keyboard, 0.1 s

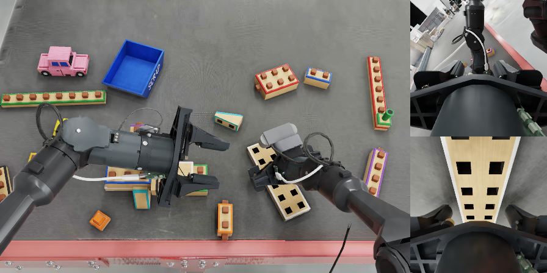R 186 822 357, -20 87 46, -92 0 -40, 83. L 36 584 257, 94 33 1, -21 62 -75, 45. Camera 840, 3 88 47, 100 -3 0

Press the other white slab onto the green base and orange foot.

R> z2
